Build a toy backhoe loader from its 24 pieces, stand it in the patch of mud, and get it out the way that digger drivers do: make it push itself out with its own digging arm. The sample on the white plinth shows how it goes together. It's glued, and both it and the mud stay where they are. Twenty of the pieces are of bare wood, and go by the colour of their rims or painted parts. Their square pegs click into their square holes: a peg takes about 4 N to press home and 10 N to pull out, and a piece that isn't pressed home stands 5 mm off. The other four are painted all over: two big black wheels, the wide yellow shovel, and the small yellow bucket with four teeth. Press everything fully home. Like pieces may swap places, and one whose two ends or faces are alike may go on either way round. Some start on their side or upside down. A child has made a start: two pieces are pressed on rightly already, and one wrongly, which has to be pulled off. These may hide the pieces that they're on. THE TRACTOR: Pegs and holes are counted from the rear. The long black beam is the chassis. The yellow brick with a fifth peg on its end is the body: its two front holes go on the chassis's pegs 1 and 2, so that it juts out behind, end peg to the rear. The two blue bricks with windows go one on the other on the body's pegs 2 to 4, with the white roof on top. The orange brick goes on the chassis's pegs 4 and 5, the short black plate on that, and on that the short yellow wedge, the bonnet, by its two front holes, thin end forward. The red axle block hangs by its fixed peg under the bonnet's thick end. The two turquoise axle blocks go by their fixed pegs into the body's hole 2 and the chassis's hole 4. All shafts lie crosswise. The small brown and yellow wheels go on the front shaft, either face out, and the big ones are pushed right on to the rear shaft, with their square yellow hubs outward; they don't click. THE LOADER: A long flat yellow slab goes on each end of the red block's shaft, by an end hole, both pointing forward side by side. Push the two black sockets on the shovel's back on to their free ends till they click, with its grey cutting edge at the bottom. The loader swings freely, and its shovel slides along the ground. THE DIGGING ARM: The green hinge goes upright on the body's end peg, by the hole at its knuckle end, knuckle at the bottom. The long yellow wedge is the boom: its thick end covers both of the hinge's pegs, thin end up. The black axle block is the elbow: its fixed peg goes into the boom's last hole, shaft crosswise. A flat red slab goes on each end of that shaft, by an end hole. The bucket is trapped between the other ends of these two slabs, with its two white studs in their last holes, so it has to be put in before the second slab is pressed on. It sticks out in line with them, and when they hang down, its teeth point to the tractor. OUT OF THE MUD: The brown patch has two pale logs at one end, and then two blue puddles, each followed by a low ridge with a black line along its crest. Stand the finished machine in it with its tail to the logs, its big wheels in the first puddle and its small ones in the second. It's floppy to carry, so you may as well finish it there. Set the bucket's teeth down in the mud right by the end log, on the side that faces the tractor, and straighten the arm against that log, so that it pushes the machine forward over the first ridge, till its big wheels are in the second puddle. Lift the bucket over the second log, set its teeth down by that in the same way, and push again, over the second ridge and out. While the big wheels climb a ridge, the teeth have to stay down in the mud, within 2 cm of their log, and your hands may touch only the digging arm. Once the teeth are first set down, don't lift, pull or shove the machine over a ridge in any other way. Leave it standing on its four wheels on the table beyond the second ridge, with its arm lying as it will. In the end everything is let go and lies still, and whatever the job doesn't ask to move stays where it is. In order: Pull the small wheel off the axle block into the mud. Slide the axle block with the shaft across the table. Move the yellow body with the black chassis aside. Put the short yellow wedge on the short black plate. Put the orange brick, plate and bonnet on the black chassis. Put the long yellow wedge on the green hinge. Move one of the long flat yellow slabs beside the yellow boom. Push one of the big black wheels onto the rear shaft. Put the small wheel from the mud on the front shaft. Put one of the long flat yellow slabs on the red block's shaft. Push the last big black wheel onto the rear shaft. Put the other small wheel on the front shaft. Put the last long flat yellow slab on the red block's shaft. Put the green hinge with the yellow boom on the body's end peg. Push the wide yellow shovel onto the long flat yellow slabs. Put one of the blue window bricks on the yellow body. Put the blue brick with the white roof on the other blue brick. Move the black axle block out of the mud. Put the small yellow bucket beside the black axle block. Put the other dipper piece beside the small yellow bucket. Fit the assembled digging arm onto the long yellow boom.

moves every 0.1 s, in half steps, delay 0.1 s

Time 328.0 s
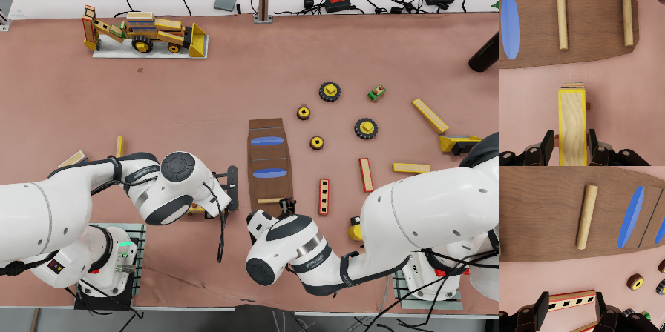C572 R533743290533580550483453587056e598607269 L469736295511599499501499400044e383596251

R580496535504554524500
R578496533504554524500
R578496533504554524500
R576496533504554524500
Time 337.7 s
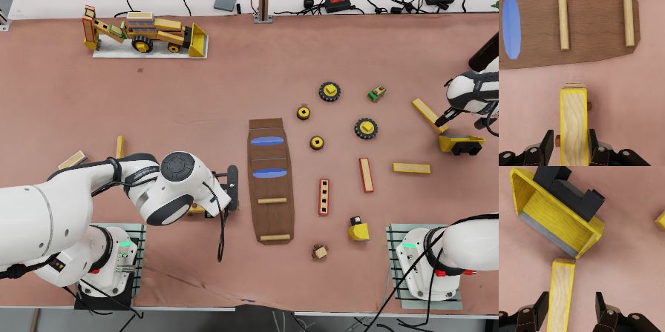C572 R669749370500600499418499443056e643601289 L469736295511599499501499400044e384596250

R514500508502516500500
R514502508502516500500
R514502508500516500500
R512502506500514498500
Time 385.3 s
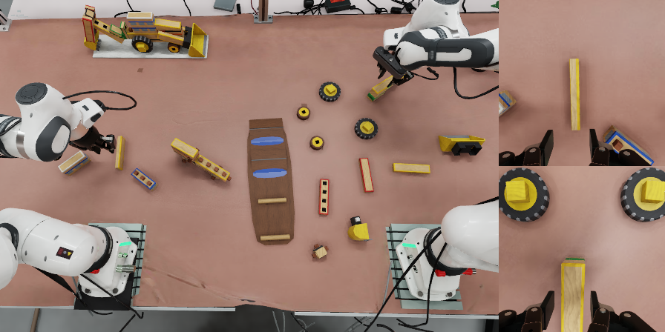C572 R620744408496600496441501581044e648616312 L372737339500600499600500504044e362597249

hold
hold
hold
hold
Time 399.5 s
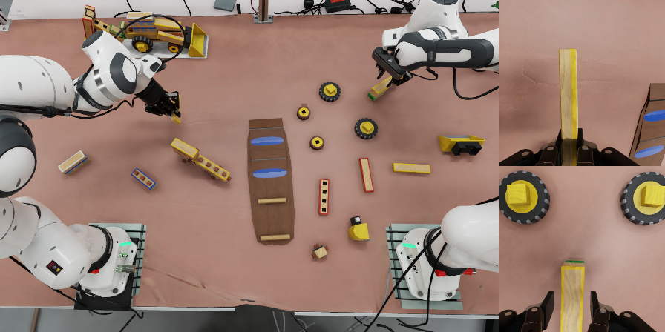C572 R619744408496600496441501580044e648615311 L431736371538592487592464516016e389601288

R448478481498492506500 L568502529492502488490
R436472477496490508500 L580498529492504484490
R446476479496492508500 L560504525492504488490
R438470473494492510510 L560504525492504488490
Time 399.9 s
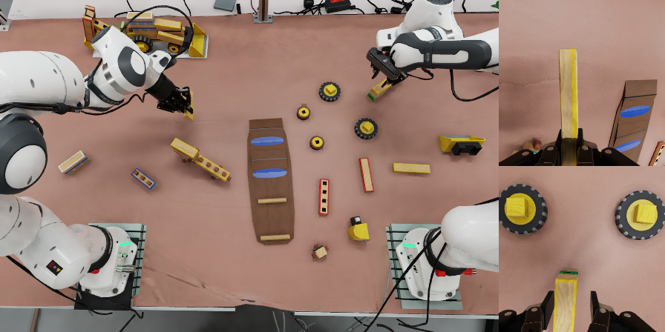C572 R612741406496600497437499578044e646614310 L444732373547587485588456516016e392602291

R430466467494490512510 L564504523492504486490
R416460463494486512509 L574502521492504484490
R428464465494486512500 L562504519494504488490
R426462463494484512500 L566506517492504488490
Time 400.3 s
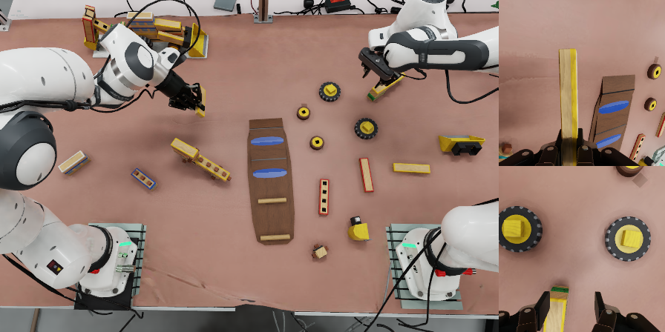C572 R604738404493600497435498576054e645612308 L454730374553583482584449516016e394604293

R424460463492484514500 L570504515492504484490
R416458463492482516500 L580502513492504482490
R428464469494486514500 L564506515492504486490
R426462469494484514500 L566506511492504486490
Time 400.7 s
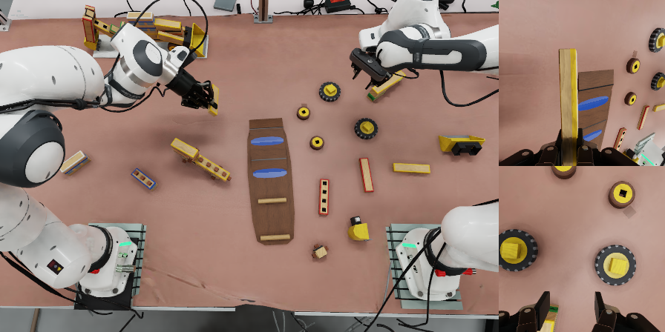C572 R592732400489599496430495571054e642610305 L467727373562576480579441516016e397606295

R422460467494482514500 L570506509492504484490
R414456463494480516500 L580504505492506480490
R428460469494484514500 L564508507492506484490
R426458469494484516500 L566508505492506484490
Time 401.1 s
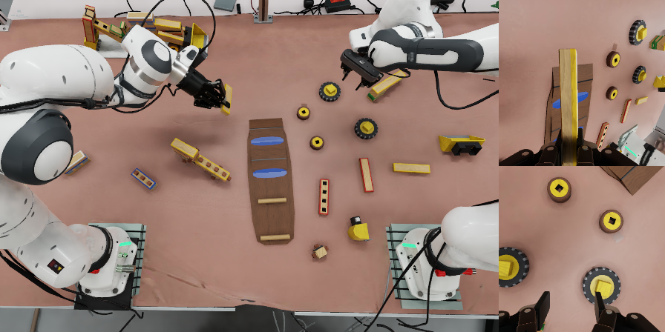C572 R583728396486599494426493566054e640609304 L476725373568570478573434517016e399607297

R422456469494482518500 L570506503492506482490
R414452469494480520500 L580504499492506480490
R426458473494484516500 L566508501494504484490
R424454475496484516500 L568510497494506484490
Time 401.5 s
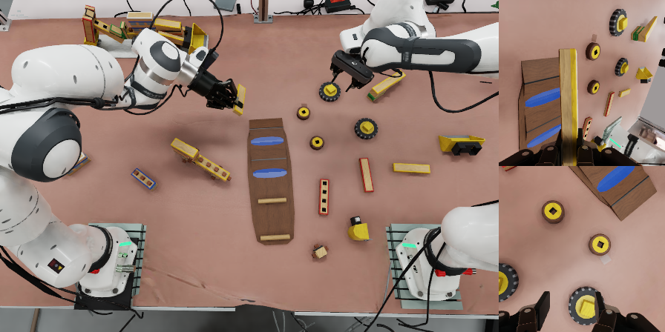C572 R571723391481598493421489560054e638608302 L489722370575561474566426517016e401610300

R418450475496482518500 L570508495492506482490
R410446473494480522500 L578504491492506480490
R424452477494482520500 L564510495492506484490
R422450479494482520500 L562512495492506484490
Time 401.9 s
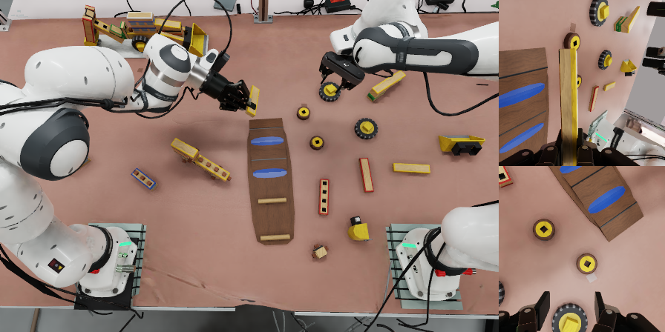C572 R560719387476597491418485555054e637607301 L500719367580552472558420517016e404612302

R418448477494480520500 L562510493492506484490
R408444475494478522500 L566508491492506482490
R418450479494482520500 L554512493494506486490
R414450479494482522500 L550514495494506486490
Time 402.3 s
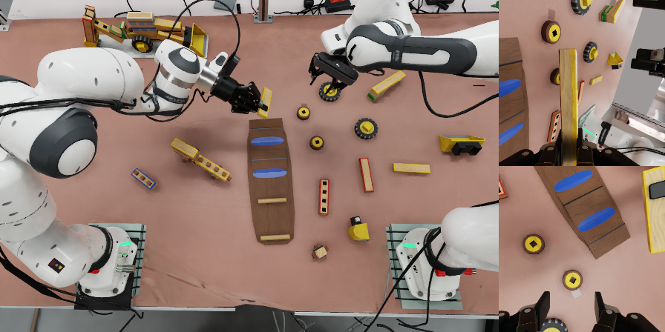C572 R550714383472595489415480548054e636607300 L509717364584544469551416518016e406614303

R416452479494480524500 L544514496494504488490
R416452481494480524500 L542514496494504488490
R430460487492484522500 L532518500496504492490
R434466489492486520500 L526518502496504494490
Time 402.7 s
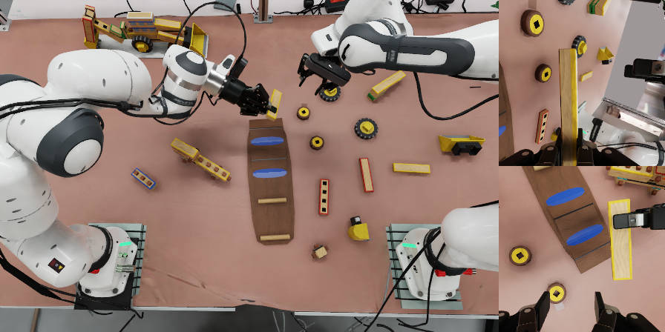C572 R541710380468594488413476542054e634607300 L516716362587538468545413518016e408616305

R438472491490486520500 L520518504496504494490
R438476493490486520500 L518518504496504496490
R442476493490488520500 L516520504496502496490
R452478498490490520500 L512522504496502498490
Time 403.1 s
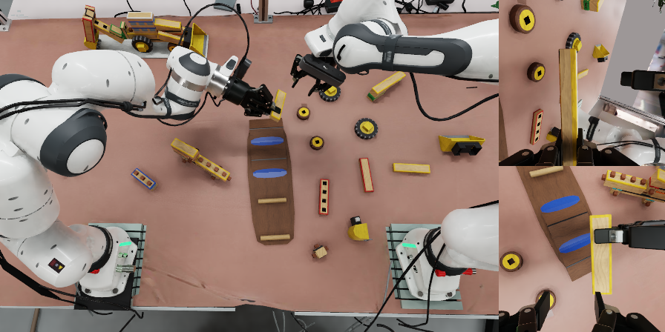C572 R535708378466593487412473538054e633607301 L518715361587536467543411518016e409617305

R458484500490492518500 L512522504
R462488502492492516500 L510522504496504498490
R460492502492492516500 L512522506496502498490
R460490502492494516500 L510522506496502498490
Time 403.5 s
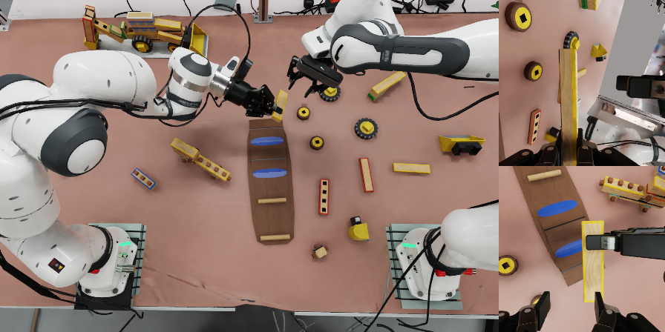C572 R533708376465592485411472537054e633608302 L520714361588535467542411518016e409617306

R462492506494494516500 L508524506
R464494508494496516500 L506524506
R468492510494496514500 L506524508
R470490510494496514500 L506524508
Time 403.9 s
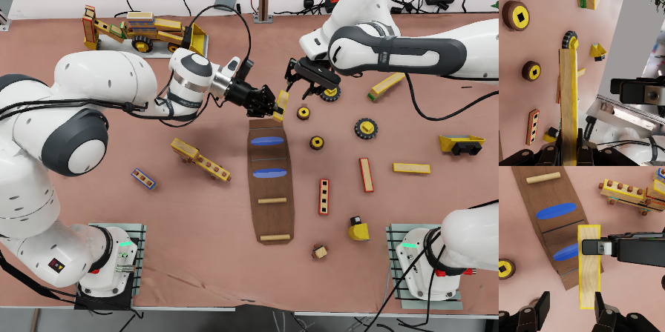C572 R531709375464592484411472536054e633608303 L520714361588534467541411518016e409618306

R472488512494496514500 L504522508
R474486514496496514500 L504518506
R474486514496496514500 L502510504
R474486514496496514500
